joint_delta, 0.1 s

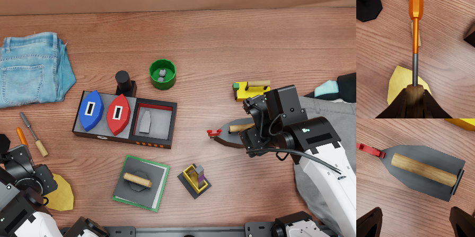R joints 14 70 55 -57 -5 -11, 247 -173 149, 30 14 -94, 43 -90 0, 67. L joints 49 45 35 -47 10 20, 164 386 130, 49 26 -83, 44 -90 -3, 16. Camera 25 31 893, 34 -1 -94, -3 -100 0

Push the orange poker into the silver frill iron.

R500500500500500500501 L516477510514478433484
